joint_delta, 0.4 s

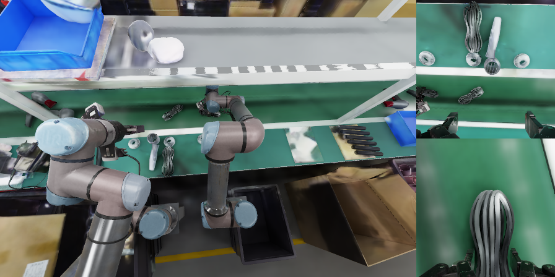R joints 87 -50 84 -123 -90 -77, 703 -118 17, 0 0 -100, -96 27 0, 50. L joints 72 -127 112 -103 -82 -16, 370 269 436, 50 -2 -87, -1 100 -3, 87. Camera 72 4 988, 39 -9 -92, -9 -99 6

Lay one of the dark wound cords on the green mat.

R500481505514500500460 L500500500500500500501
